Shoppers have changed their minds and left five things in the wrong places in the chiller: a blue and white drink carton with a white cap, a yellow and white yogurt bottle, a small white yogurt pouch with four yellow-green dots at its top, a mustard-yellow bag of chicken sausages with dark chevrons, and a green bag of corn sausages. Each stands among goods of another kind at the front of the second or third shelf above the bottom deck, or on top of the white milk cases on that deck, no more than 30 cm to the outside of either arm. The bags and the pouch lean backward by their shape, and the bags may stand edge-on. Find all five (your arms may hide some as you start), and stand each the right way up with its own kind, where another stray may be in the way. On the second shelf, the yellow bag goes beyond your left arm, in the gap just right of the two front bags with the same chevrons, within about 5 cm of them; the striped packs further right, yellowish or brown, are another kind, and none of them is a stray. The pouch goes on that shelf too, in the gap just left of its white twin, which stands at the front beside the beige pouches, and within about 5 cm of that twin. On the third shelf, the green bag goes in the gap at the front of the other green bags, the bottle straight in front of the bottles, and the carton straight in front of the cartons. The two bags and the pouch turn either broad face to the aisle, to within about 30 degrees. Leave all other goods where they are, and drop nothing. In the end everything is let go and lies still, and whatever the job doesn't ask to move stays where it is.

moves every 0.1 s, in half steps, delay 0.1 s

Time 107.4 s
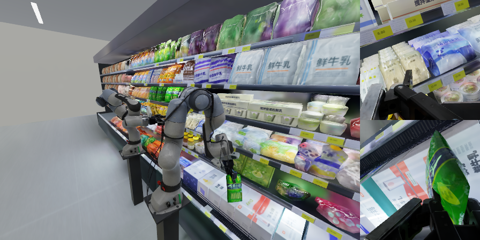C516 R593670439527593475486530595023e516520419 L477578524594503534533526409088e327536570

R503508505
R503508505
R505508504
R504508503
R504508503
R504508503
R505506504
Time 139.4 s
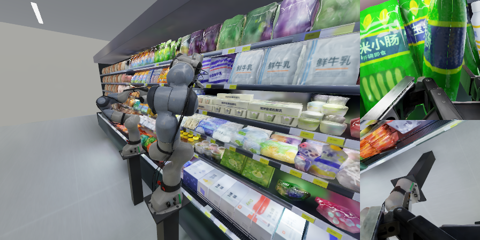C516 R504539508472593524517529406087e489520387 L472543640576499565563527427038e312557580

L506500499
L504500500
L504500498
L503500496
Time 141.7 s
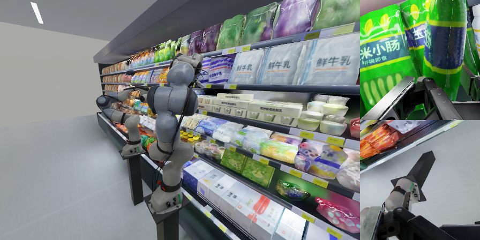C516 R504539508472593524517529406087e489520387 L472541640574500567565527429038e314554578

L474506493502466499490e509474435
L473504496502464499490e515470434
L475502499501464497490
L475500504502462495490
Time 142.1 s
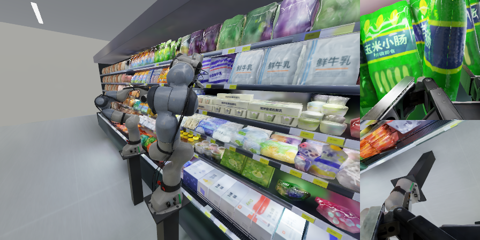C516 R504539508472593524517529406087e489520387 L470542638563502577574529439038e315551571

L474500511502462495490
L475502513501462493490
L476502515499462494490
L477502516499462494490
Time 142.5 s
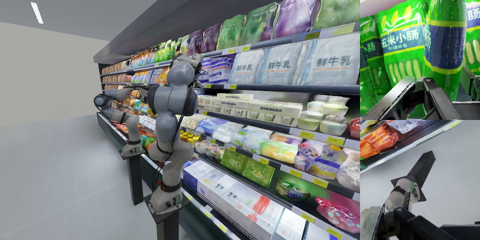C516 R504539508472593524517529406087e489520387 L467542638549501587583530453038e318546565

L479500520500462496490e550446463
L482496523502462495490e559440462
L483496524502462495490
L484496526502462495490
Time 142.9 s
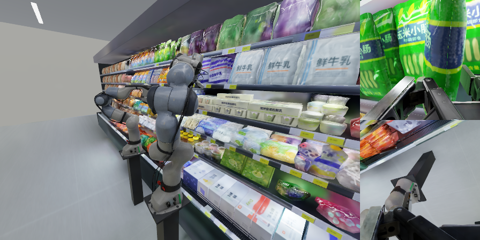C516 R504539508472593524517529406087e489520387 L463542638532501595591529469038e324540561

L485496528502462495490
L486496530502460495490
L486494530502460495490
L487494531503460496490
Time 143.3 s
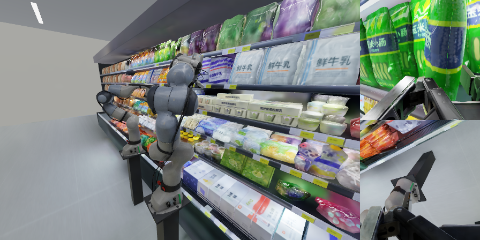C516 R504539508472593524517529406087e489520387 L461542640517501598594529483038e331533558

L485494532503460496490
L484494535503460496490
L484494535503460496490
L483492536504460495490
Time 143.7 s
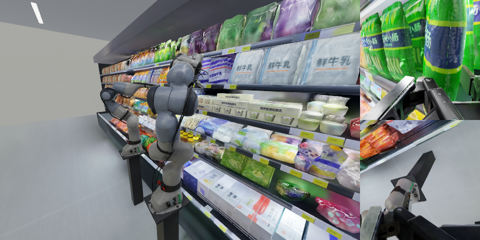C516 R504539508472593524517529406087e489520387 L459542643500501600595530499038e342526556

L484492538504460495490
L484492538504460495490
L484494540504460495490
L484492540504458495490
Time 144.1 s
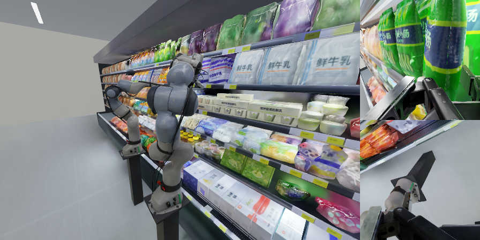C516 R504539508472593524517529406087e489520387 L457543646484502599594530515038e353521556

L485494541504460495490
L486494543506460495490
L488496538506464495490
L488496533507470496490
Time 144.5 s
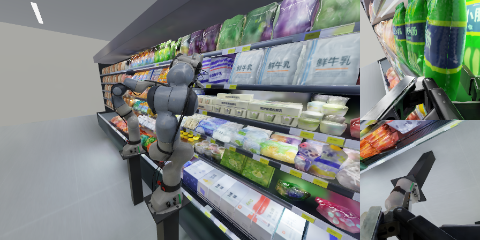C516 R504539508472593524517529406087e489520387 L456543652466502594590530532038e366516558

L487502527505474497490
L485506523505478497490
L482506518504482495490
L482506514504486495490
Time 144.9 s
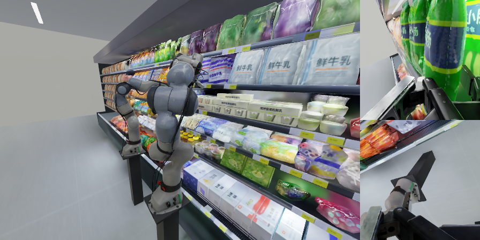C516 R504539508472593524517529406087e489520387 L457543654460501591587530538038e373515560

L482506509504490495490
L482506509504490495490
L481506507504492495490
L484506508505492497490
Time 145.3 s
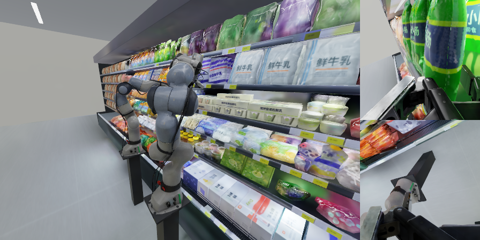C516 R504539508472593524517529406087e489520387 L456543655457501590587529541038e374515561

L489504506504494498490
L496504505
L499504503
L501504502
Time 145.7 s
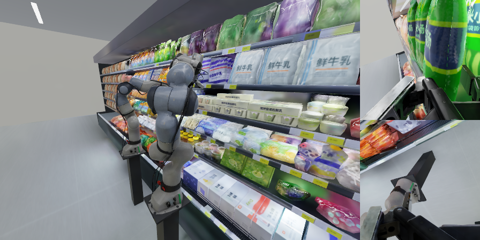C516 R504539508472593524517529406087e489520387 L455543655454500589586527544038e375515561

hold
hold
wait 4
L499502503498502501526
L498500501498502501526
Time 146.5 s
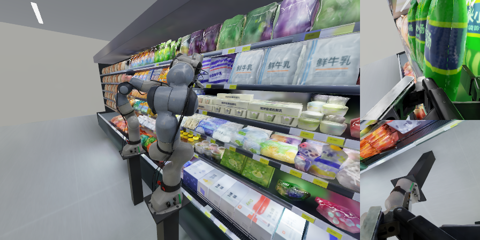C516 R504539508472593524517529406087e489520387 L455543655454500589586527544038e376515561

L503500487498502501526
L509498473500502500520
L514494457500502500508
L517490442
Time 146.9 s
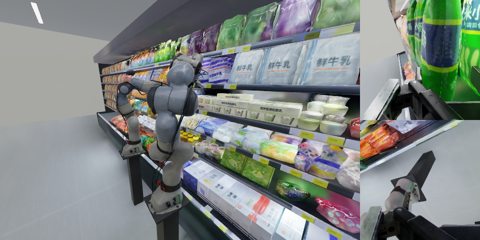C516 R504539508472593524517529406087e489520387 L456545654455500589586528544064e376515561

L515486434
L514484432501502497500
L510482423500504496500
L504480417499504494500
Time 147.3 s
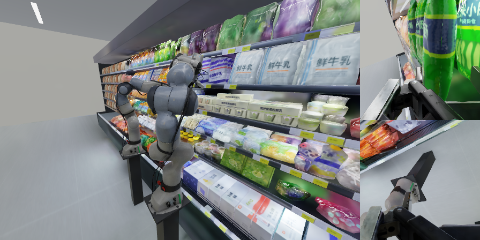C516 R504539508472593524517529406087e489520387 L458545647456499590586529543064e376515560

L491476405498508492500
L480472400497510490500
L469470410496512488500
L460470424499512489500
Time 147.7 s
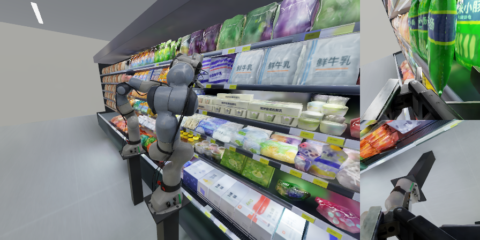C516 R504539508472593524517529406087e489520387 L459544634459502591588527539064e374515559

L461476450500510491500
L465482471500506496500
L471488483
L478492489
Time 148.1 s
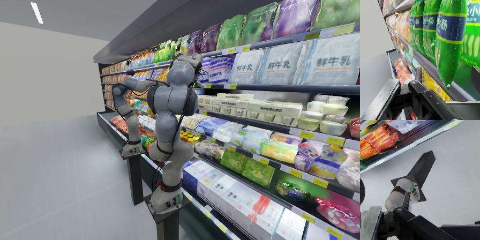C516 R504539508472593524517529406087e489520387 L457542629462503592590524537064e368516557

L483492489
L485492488
L485490488
L487490489
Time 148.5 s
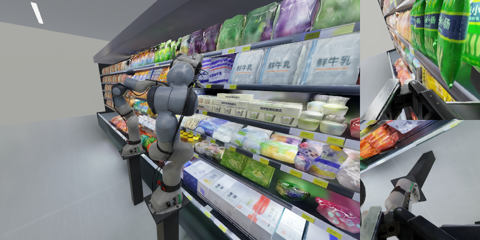C516 R504539508472593524517529406087e489520387 L456542629462503592590524536064e367516557

L490492494
L495496498
hold
L505504502
